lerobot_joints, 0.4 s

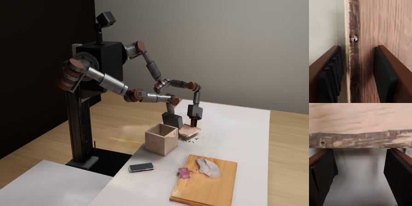R joints -35 112 49 -23 26 66 -19, 449 98 41, 12 18 -98, 92 -40 4, 46. L joints -116 -77 113 -76 -47 78 -9, 550 250 48, 3 -49 -87, -36 -82 45, 27. Camera 940 -1679 936, -32 88 -34, 94 34 0
{"right_j1.pos": -34.8, "right_j2.pos": 112.1, "right_j3.pos": 49.0, "right_j4.pos": -22.9, "right_j5.pos": 25.6, "right_j6.pos": 65.5, "right_j7.pos": -18.9, "right_grip.pos": 63, "left_j1.pos": -115.5, "left_j2.pos": -77.4, "left_j3.pos": 112.5, "left_j4.pos": -76.3, "left_j5.pos": -46.8, "left_j6.pos": 78.4, "left_j7.pos": -9.0, "left_grip.pos": 37}

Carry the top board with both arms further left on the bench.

{"right_j1.pos": -37.6, "right_j2.pos": 111.5, "right_j3.pos": 51.2, "right_j4.pos": -24.2, "right_j5.pos": 27.5, "right_j6.pos": 54.9, "right_j7.pos": -21.2, "right_grip.pos": 64, "left_j1.pos": -118.5, "left_j2.pos": -74.8, "left_j3.pos": 110.5, "left_j4.pos": -70.9, "left_j5.pos": -50.7, "left_j6.pos": 79.8, "left_j7.pos": -4.2, "left_grip.pos": 36}
